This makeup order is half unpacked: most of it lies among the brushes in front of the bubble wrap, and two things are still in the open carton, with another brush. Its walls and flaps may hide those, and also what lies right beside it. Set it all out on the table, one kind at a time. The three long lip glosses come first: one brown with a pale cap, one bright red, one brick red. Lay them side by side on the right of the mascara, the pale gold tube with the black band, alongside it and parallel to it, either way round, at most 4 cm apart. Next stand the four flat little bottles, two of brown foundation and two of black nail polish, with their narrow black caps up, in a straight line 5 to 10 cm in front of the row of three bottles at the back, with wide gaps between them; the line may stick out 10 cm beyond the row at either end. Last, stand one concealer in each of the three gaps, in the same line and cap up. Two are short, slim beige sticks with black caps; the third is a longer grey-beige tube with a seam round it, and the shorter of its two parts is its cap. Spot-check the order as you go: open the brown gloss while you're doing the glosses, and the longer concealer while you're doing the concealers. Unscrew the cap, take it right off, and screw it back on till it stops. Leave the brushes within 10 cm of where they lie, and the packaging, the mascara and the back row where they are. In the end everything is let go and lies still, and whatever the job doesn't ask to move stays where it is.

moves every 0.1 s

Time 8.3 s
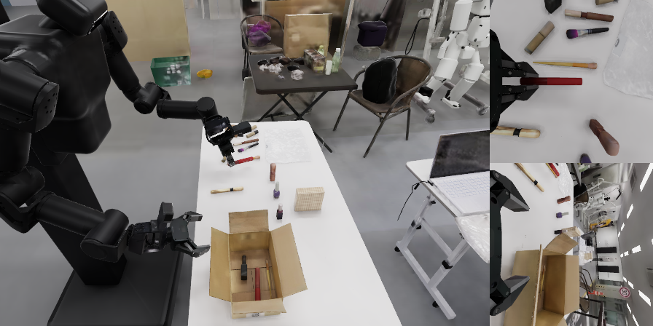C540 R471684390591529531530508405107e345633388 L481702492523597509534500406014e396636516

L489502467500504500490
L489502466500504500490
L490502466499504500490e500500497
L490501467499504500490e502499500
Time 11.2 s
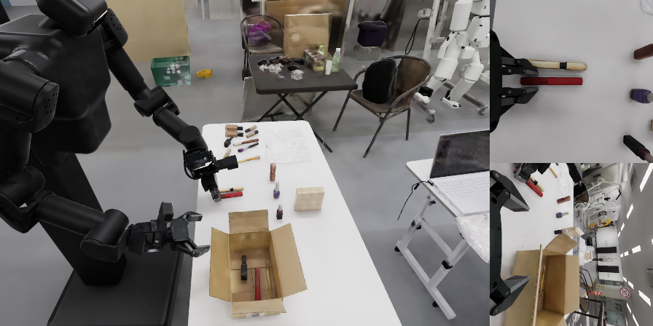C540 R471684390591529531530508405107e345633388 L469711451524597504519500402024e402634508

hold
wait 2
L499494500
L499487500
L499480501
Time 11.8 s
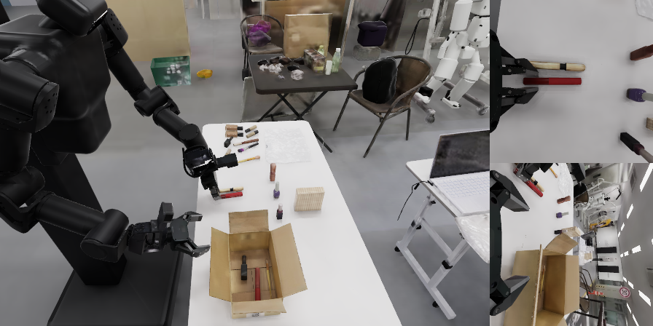C540 R471684390591529531530508405107e345633388 L469708452524597505519500402024e402634509

L499475503
L503479513e505496521
L508485523500499499500e507494527
L513492533502499497500
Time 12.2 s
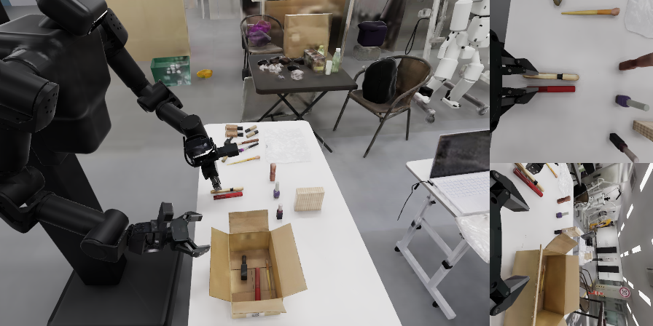C540 R471684390591529531530508405107e345633388 L470700458524597505519500402024e403633517

L513496532501498497500
L512498534
L511498533500498499500
L512498534500498498500
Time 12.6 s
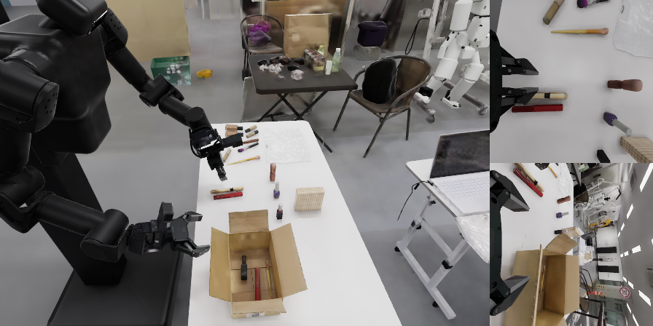C540 R471684390591529531530508405107e345633388 L475700471527596506522500402024e403631525

L512498533
L512499534501498498500
L513498534501498498500
L513498534501498498500
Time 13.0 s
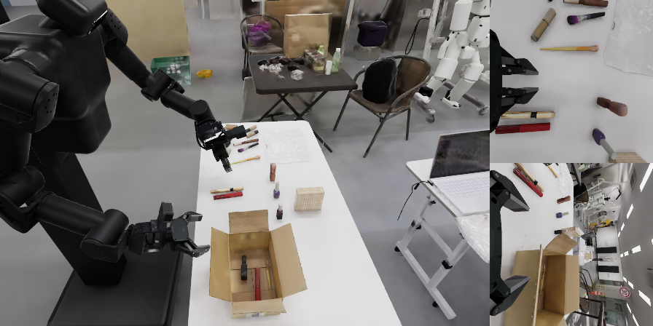C540 R471684390591529531530508405107e345633388 L480699485529595507524500403024e402629533

L513498534
L512498534501498498500
L513498535501497498500
L513499535
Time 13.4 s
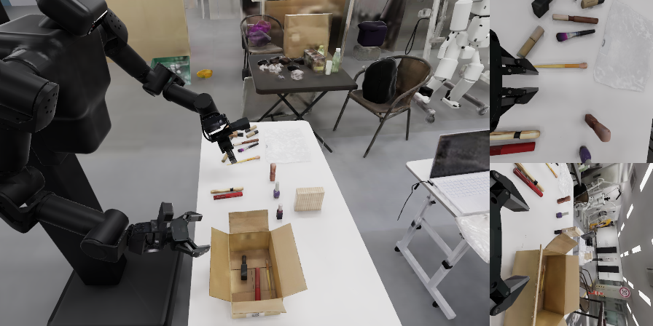C540 R471684390591529531530508405107e345633388 L484699498531595509526500404024e402625539

L513498535500498499500
L513497534500498498500
L512498534501498498500
L512499535501498498500
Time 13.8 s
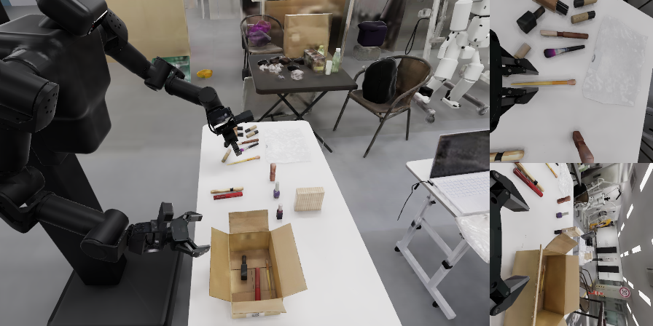C540 R471684390591529531530508405107e345633388 L489699512533594509528500404024e403622545

L512498535501498498500
L512498536501498498500
L513498534501498498500
L513498535501498499500
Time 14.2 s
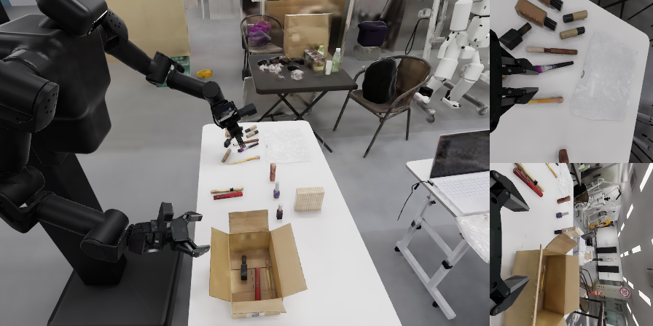C540 R471684390591529531530508405107e345633388 L494698525535593511531500405024e404618549

L513497534501498499500
L513496535501497498500
L511497531
L507498522
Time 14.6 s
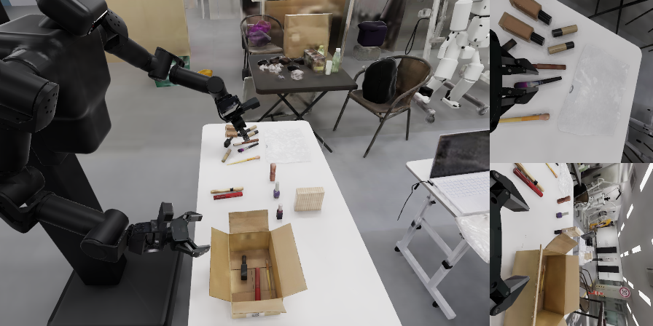C540 R471684390591529531530508405107e345633388 L498698538536592512533500406024e406615551

L507498517501499499500
L507499515
L505500515
L504499513501499499500
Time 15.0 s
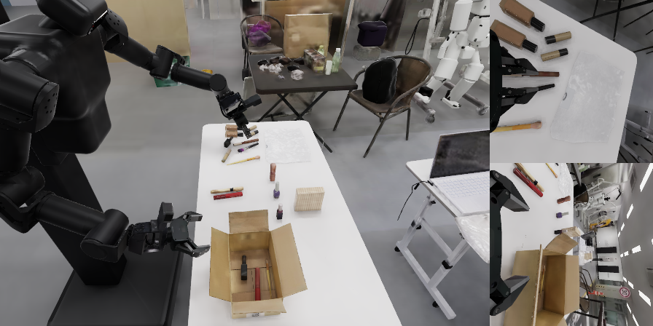C540 R471684390591529531530508405107e345633388 L501697544537592513534500406024e407613552

L503499510
L502500506
L502500506
L502500507
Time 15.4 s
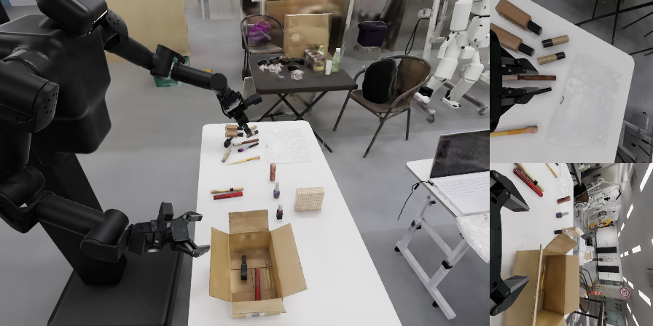C540 R471684390591529531530508405107e345633388 L502697546538592514534500406024e408613552

L502500508
L502499508
L501499504
L501500502e498503498
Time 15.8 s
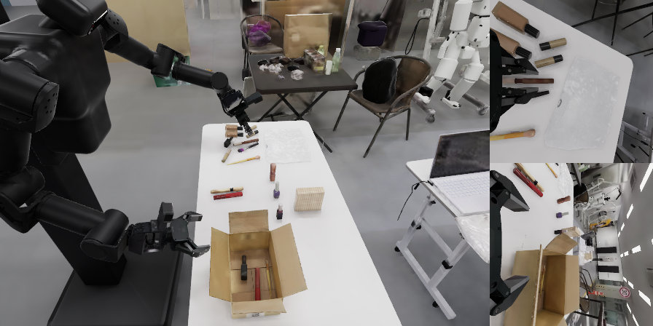C540 R471684390591529531530508405107e345633388 L502697549538591514534501406024e408612552

hold
hold
hold
hold
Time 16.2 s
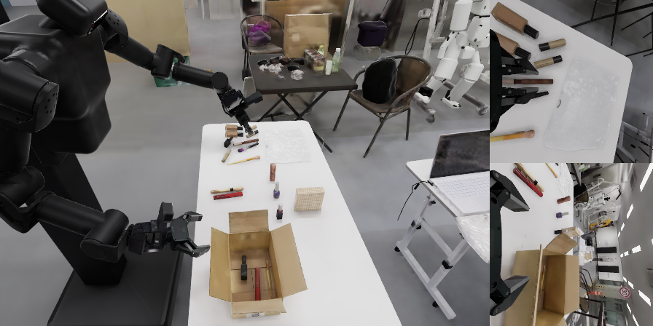C540 R471684390591529531530508405107e344633388 L503697549538591514534501406024e408613551

R497502502500500500460 L500504500
R494505504500500500460 L501509500
R490507512502499502460e492495486 L503517500
R487508518503498504460e489493480 L504523500
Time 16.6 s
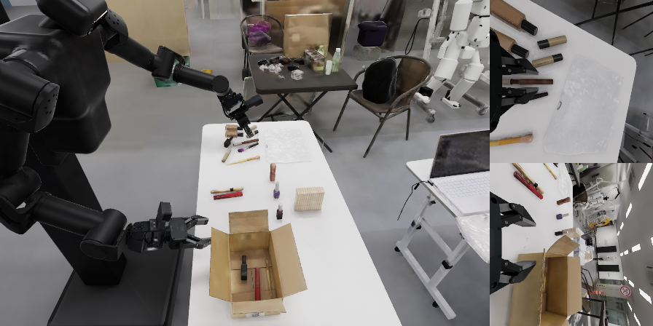C540 R469685392590529531529510405059e343633386 L503702549538591514534500406024e410614549

R486504524505495507466 L503521500
R489499528507494509479 L503517500
R491495529508494509492e494494482 L503512500
R492495528508495509500e497494476 L502510500
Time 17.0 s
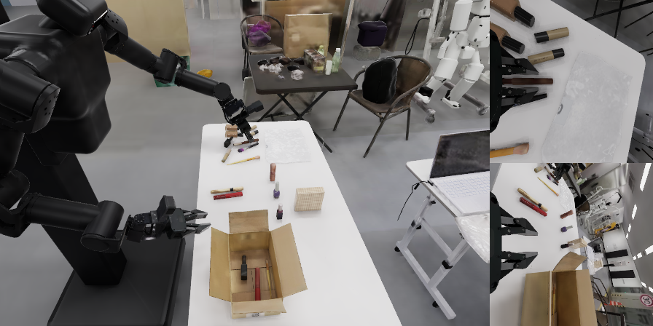C540 R465685403584537541534524409032e340630381 L504709549538592514534500406024e413615545

R491496530507494509500 L502507501
R492495531508494508500 L502505500
R493495530508494509500e506498483 L502502500500500499476
R494494530508494509500e509499480 L501500499500500499476
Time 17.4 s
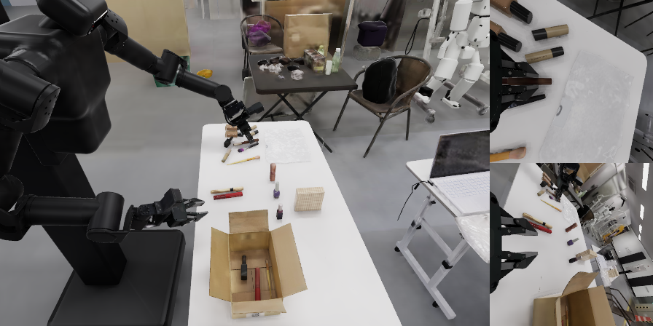C540 R461684415574543552536540416032e341630375 L505711550538591514535500406014e414615543

R496493531507494508500 L500500500500500500486
R497494533507494508500 L499500500500500500487
R499493533508495508500e516505494 L500495501500500500487
R500492534508495508500e518505494 L500490501
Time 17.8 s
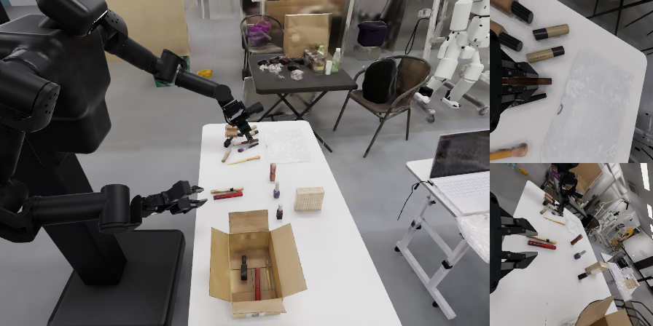C540 R459682429564545562535555424032e346631373 L504710549538591514534500406014e413615544

R500493534507494508500 L500481500
R502492535508495508500 L499476498499500499490
R503491536508495507500 L496476490493500496490
R503493535507495507500e524507502 L492479483488500495490
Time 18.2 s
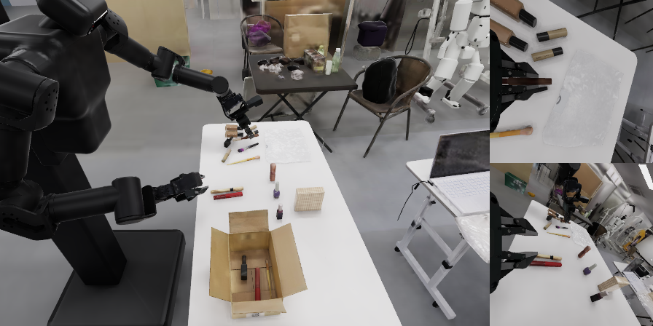C540 R459679444553545572533567434032e354634376 L504700546541591507534492406014e408614550

R504493535507495508500e526506501 L487485479486501495490
R503495534507495508500 L487488476484501493490
R505493534507496507500 L486490475484500493490
R504493535507496507500e526505508 L484491475484500494490
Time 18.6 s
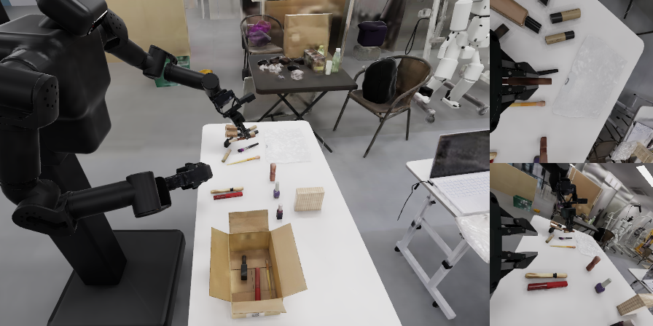C540 R459677458543543580528577444032e363637380 L499695534550585485532466411014e397615556

R505492535507495507500e528504505 L485490474484501494490
R505495534506495507500 L485490476484501494490e474507503
R506494535507496507500 L485490475483500494490e475508501
R505493536507496507500e529501510 L485491474483500494490
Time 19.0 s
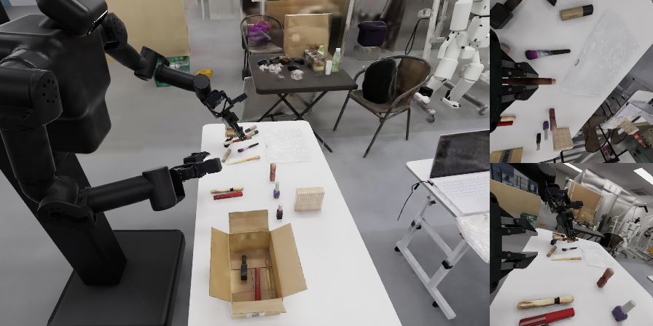C540 R461675472533538586522586454032e373639384 L494689523558573464526442423014e387617558

R505494528505496506500e527499501 L485491474484501494490
R503498519503496504500 L486490475484500494490
R503499509 L486490475484500494490
R501499504 L485490473483501494490
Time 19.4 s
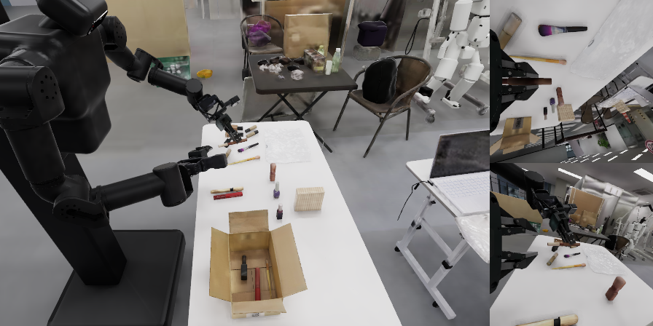C540 R462674479528536589520589458032e380638385 L489685512564556448518423439014e380619558

Re507497485 L486490474483501494490
Re509497482 L488491477485500495490
R499503498 L491494484490500496490
L493495487492500497490
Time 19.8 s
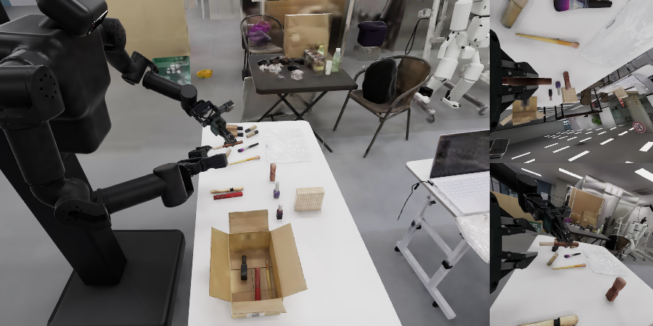C540 R462674479527536589520589458032e382638382 L485681503567541438512412455014e375621556

L495495488493500497490
Re507497486 L495495488493500497490
Re508496484 L496495491494500498490
R500503498 L496497493496500499490
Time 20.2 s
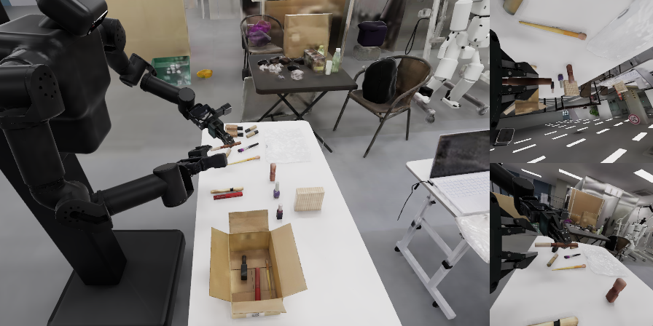C540 R461674479527536589520589458032e384637379 L483679499568533434509408463014e373623554

L498497495497500499490
L498497494497500498490
L498496494496500498490
Re507496488 L497497493496500499490
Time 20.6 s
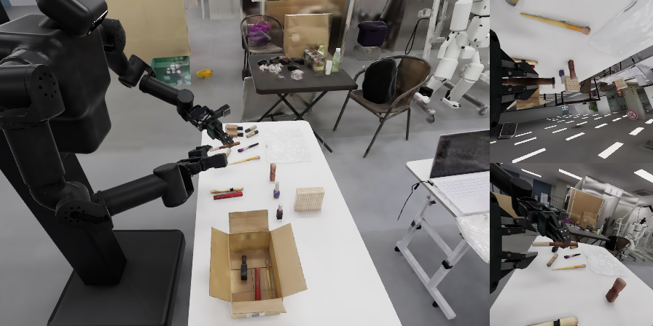C540 R462673479527535589519589459032e384637379 L482678497569528433507406468014e372623554

Re507496488 L498498495497500499490
R499502500 L499499498
hold
hold
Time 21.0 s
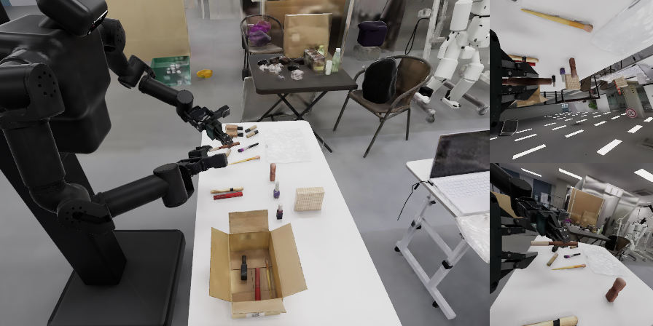C540 R462674479527536589520589458032e386636376 L482677496569526432506405470014e372624553

hold
hold
hold
hold
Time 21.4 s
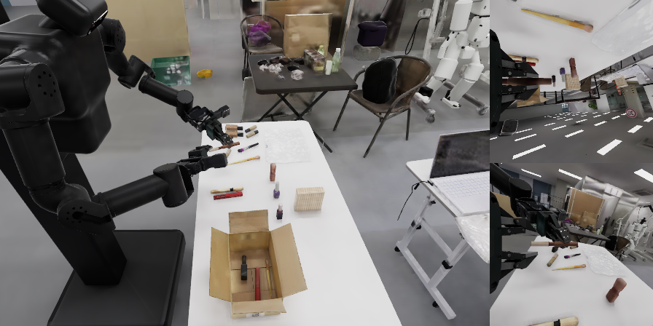C540 R462674479527536589520589458032e386636376 L482678496569526432506405470014e372624553

hold
hold
R502503508
R505506517
R504505520
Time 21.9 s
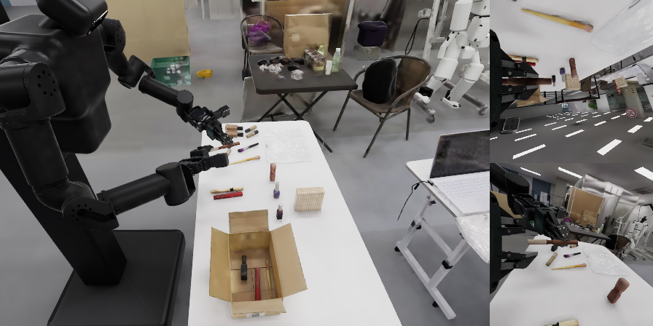C540 R463676483528537589519589458032e388636379 L482677496569526432506405470014e372624553

R504503517
R504503514
R504502512e512498502
R502501510e512497498
